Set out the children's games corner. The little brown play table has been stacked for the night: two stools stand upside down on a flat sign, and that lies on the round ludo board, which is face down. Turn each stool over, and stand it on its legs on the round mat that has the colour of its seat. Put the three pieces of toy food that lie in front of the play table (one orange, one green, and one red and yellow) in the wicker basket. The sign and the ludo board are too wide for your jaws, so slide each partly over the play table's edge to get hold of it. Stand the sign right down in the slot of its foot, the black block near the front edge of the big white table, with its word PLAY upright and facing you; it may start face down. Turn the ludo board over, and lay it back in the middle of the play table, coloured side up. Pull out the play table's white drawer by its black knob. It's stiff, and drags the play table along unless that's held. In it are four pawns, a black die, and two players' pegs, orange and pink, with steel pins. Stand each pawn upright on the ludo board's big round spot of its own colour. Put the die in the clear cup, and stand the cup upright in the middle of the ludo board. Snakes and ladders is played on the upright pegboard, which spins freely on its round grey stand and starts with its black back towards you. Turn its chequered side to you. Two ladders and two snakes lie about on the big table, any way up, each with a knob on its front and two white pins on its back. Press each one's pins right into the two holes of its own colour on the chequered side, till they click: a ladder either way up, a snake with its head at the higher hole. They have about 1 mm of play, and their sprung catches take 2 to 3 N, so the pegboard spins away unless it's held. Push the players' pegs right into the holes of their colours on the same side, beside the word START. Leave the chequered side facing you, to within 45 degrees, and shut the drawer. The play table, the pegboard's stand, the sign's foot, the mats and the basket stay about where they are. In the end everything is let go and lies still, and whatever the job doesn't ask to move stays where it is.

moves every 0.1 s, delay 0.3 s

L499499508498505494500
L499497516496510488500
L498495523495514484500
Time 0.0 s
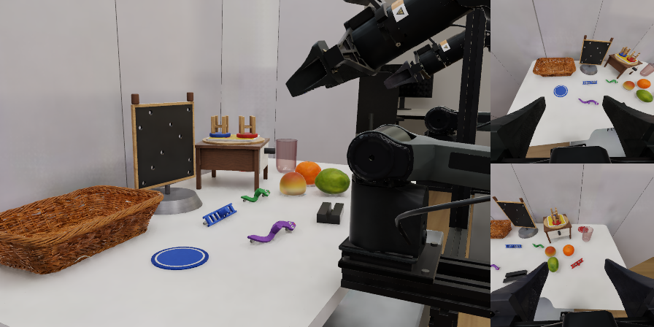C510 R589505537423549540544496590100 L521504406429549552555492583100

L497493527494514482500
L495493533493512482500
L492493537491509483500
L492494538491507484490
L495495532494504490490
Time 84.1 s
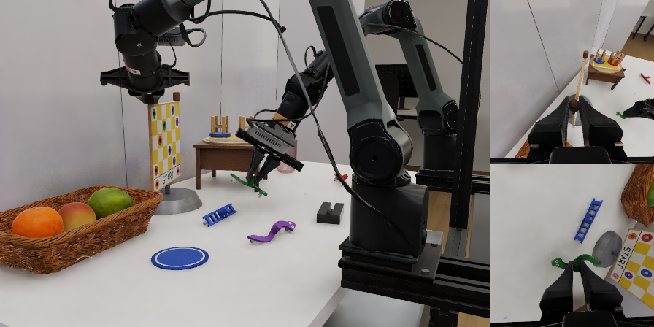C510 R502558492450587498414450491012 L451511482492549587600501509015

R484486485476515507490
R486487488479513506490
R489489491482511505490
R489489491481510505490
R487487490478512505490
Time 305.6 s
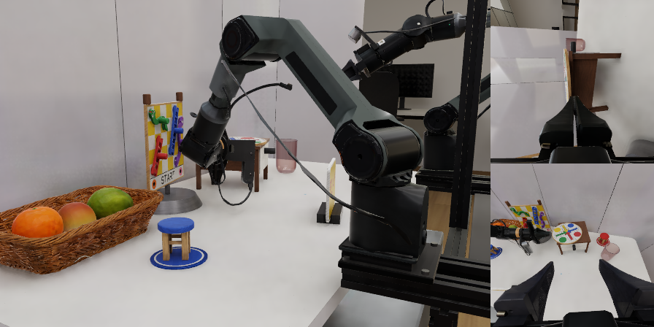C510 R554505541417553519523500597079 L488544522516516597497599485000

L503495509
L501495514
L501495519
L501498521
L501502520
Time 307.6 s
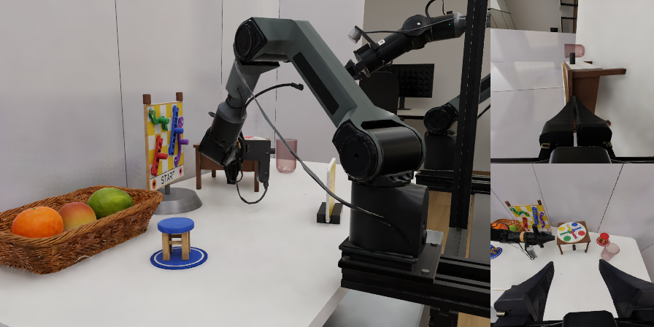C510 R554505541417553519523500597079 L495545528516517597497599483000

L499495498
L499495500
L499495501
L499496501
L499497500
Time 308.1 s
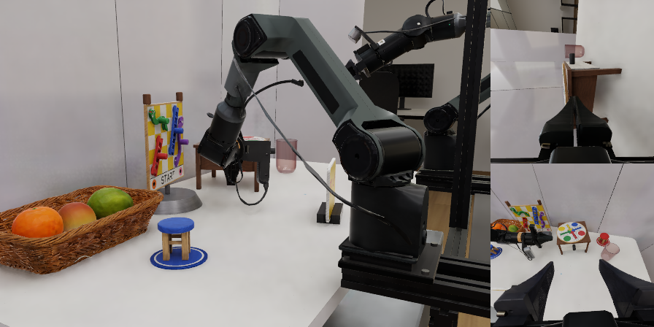C510 R554505541417553519523500597079 L495545525516517597497599483000

hold
hold
hold
hold
hold
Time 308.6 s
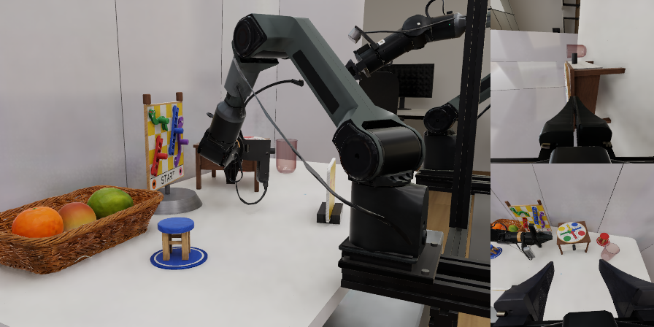C510 R554505541417553519523500597079 L495544525516515598497599486000

R490511503499499495500 L502504500498499495500
R479521505498499490500 L503506500496497489500
R475524506498499488500 L504508500495496486500
R472523508498500487495 L503510500494495484500
R470524509498500487495 L506511501494496483500
R471523508498500488490 L507511501494496483500
R470524508498499487490 L508511501494496483500
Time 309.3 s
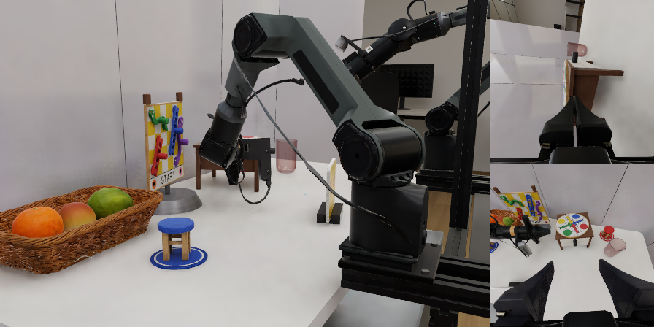C510 R548513542424563516521501598078 L494545524514516598507598483000

R470526507498499486490 L508512501493496482500
R472524507498499487490 L508512501493496483500
R473527506497499486490 L508512501493496483536
R472528506497499485490 L508512501493496483536
R474526506497499486490 L508511501494497484525
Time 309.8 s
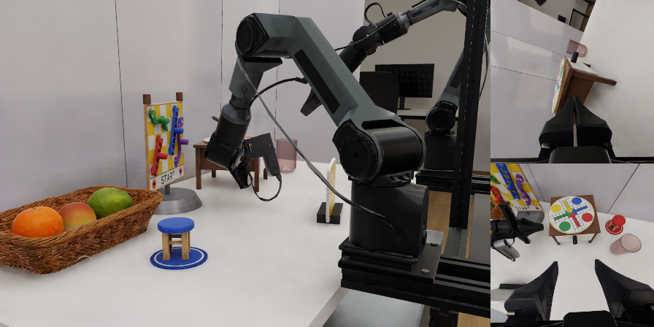C510 R536525546439578512521501598062 L496548524511519597530593478000

R474527506497499485490 L508511501494496483506
R474528506497499485491 L508512501494496483500
R475526505498499485495 L508513501493496483500
R486516503499499490500 L509514500492496481500
R495506501499500495500 L510516500491495478500
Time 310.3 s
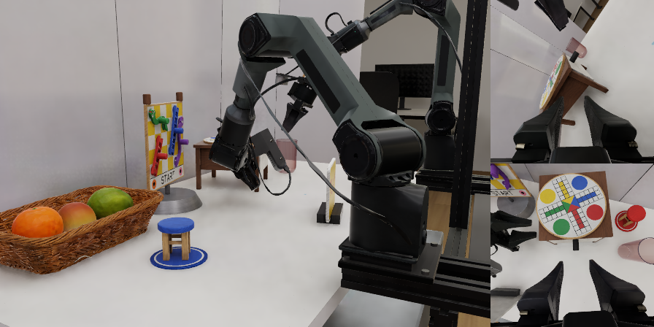C510 R524537548456589508520501598043 L497551524510524597551582475035

L511517500491495476500
L512518500491495476500
L512518499491495476500
L512521499490495475500
L513522498490495475500
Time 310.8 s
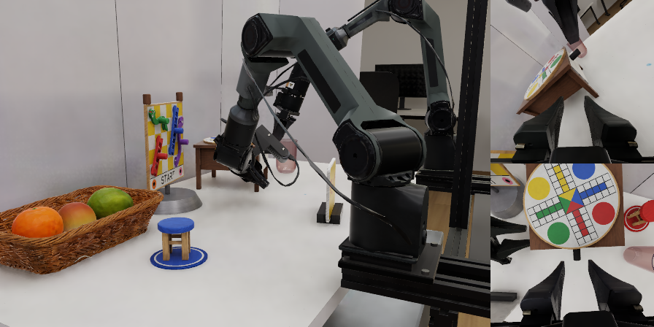C510 R519543549465593506519501598041 L499554524510528595571565473035

L514523498489495475500
L512520499491498484500
L512520499492498485500
L511519499493499486500
L511518499493498485500
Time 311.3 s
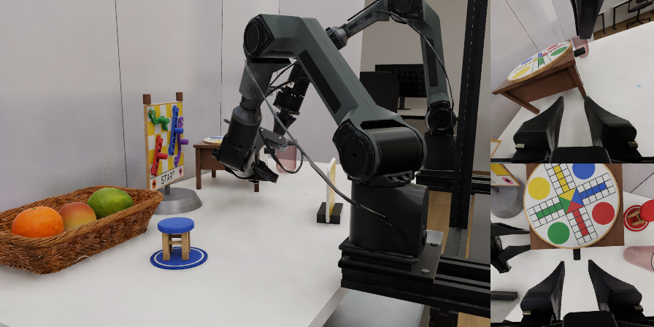C510 R520542549466594506519501598041 L501558524511533594591535477035

L511518499493498485500
L510517500492498485500
L511518500492498485500
L509515501494500490500
L508512501496501495500
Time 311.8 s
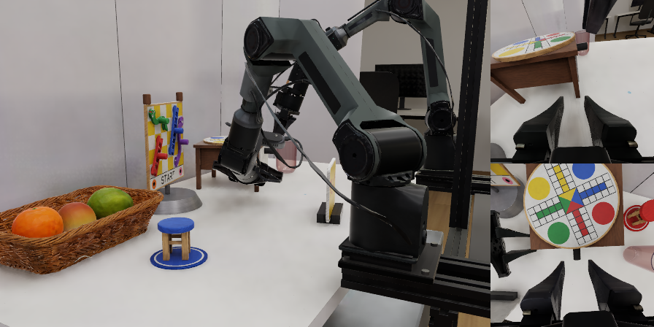C510 R520542549466594506519501598041 L503562523513538592597512481035

L507509501497502498500
L506508501
L505508501
L505508501
L504507500
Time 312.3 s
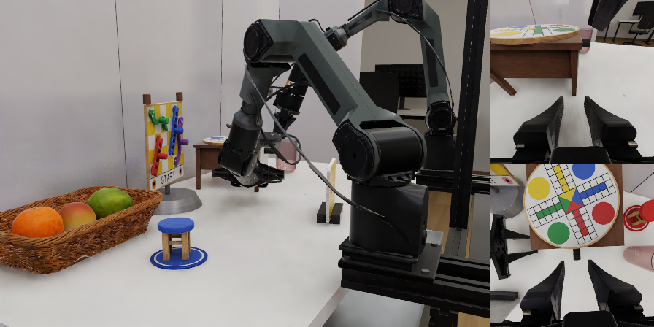C510 R520542549466594506519501598041 L504564522515540590599500483035

L504505500
L502503500
hold
hold
hold
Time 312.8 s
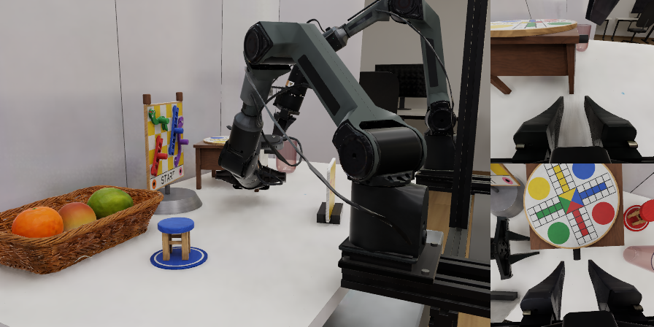C510 R520542549466594506519501598041 L506566522517542589598499482035

R497508502 L500502509
R494514503 L501504516501500501500
R493514503 L501504516
R493513502 L502504514
R493510502 L500503513
R493510503 L500502512
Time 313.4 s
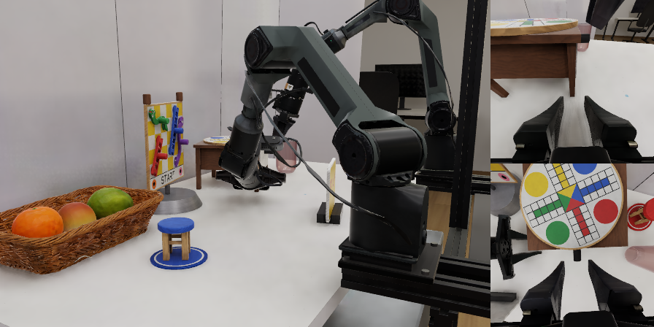C510 R519544549467594505519501598041 L505566525517541589598500481035

R494509502 L500502510
R495506502 L500502506
R496505502 L500502506
R495505502 L500502507
R495507503 L501502508
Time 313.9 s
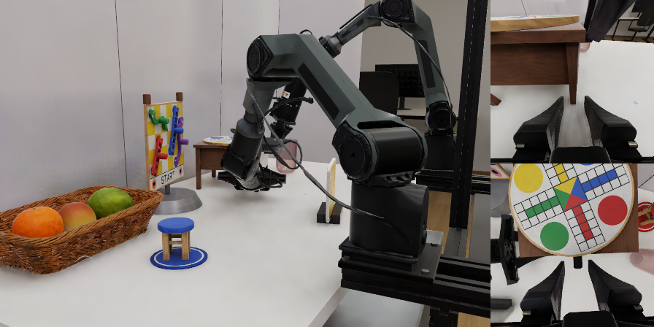C510 R517549550467594505519501598041 L506568531517541590598500481035

R495506503 L501502507
R496504502 L501501504
R496501501
R497500501501500502460 L500500500501500500465
R497500501501500502460 L500499500501500500465
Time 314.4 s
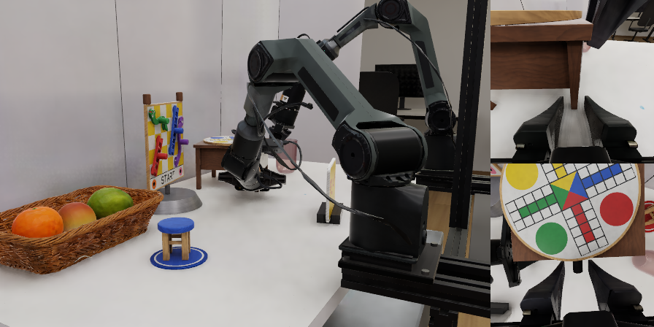C510 R517552550467594505519501598041 L506569533517541590598500482035

R498500502501500501475 L500499500501501501479
R498500501501500501485 L500499500501501501490
R498500501500500501485 L500499500501501500490
R498500501500500501485 L500499500501500500490
R498500501
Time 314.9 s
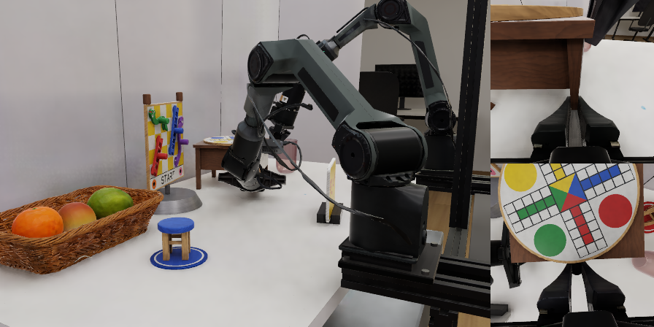C510 R516552550467594506519501598016 L506569533517541590598500482011

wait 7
R509500499
R518501497
R527501495
R534502493
R540502492500499496490 L499500500499499497490
R541502491500498495490 L498500500499499497490
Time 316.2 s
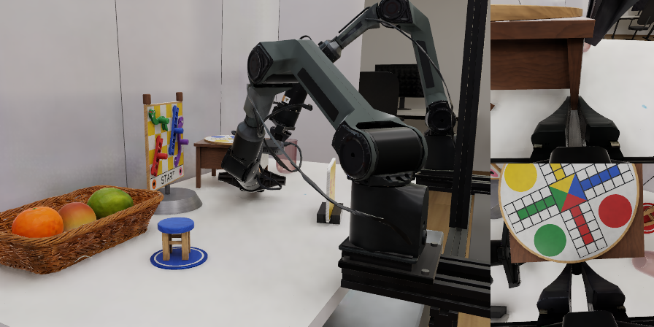C510 R517552550463593507520501598016 L506569533517541590598503480011

R541502491500498495490 L496499500499498497490
R541502490499498495490 L495500500499498498490
R541502491499497495490 L495500500
R542502491499497495490 L495500500
R541502491499497495490 L495500500
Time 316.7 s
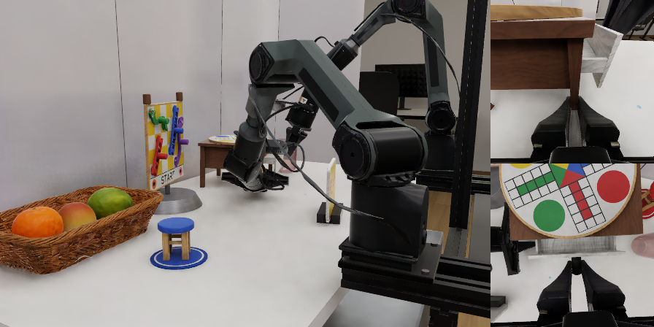C510 R528552549462592508522501598016 L509569534519541589598502478011

R539503492500498495490 L495500500
R533503493500498495490 L495500500
R530503494499498495490 L495499500
R528503494499498495490 L495500500
R527503494499498495490 L496500500
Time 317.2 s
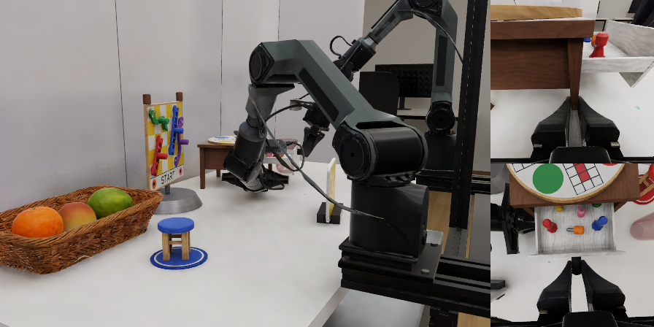C510 R539552546462592507521501598016 L509569534519541589598500479011

R525503494499498495490 L496500500
R524503495499498495490 L496500500
R523503495499498495490 L496500500
R523503495499498495490 L497500500
R522503495499498495490 L497500499
